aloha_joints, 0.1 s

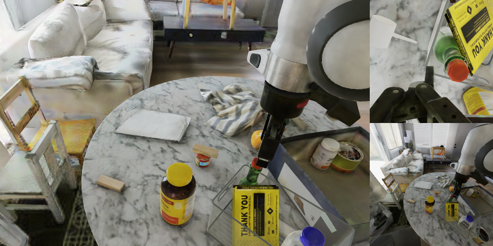R joints 10 5 -2 -122 0 127 -21, 546 76 213, -2 0 -100, -47 88 1, 61. Camera 381 445 569, 59 -51 -62, -62 -79 6
[0.167, 0.083, -0.030, -2.132, -0.001, 2.224, -0.365, 0.69]

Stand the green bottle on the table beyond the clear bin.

[0.166, 0.118, -0.030, -2.159, 0.001, 2.301, -0.367, 0.69]
